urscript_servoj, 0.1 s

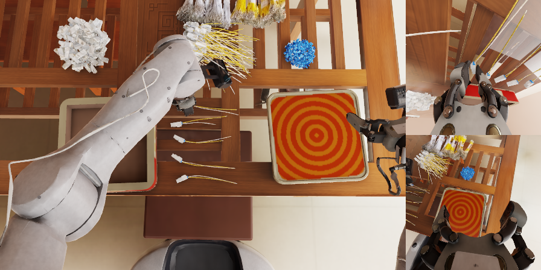R joints -87 -73 113 -118 -57 -24 66, 455 -343 176, 78 22 -58, 27 -96 1, 121. L joints 23 -89 -24 -41 43 -31 -76, 497 69 16, 0 0 -100, -92 -39 0, 9. Camera 234 16 878, 21 0 -98, 2 -100 0
servoj([-1.5190, -1.2658, 1.9662, -2.0632, -0.9948, -0.4191, 1.1492]) # right
rq_move(0) # right
servoj([0.3997, -1.5575, -0.4174, -0.7125, 0.7565, -0.5427, -1.3303]) # left
rq_move(236) # left

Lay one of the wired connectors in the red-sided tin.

servoj([0.3988, -1.5303, -0.4301, -0.7681, 0.7374, -0.5325, -1.3724]) # left
rq_move(255) # left
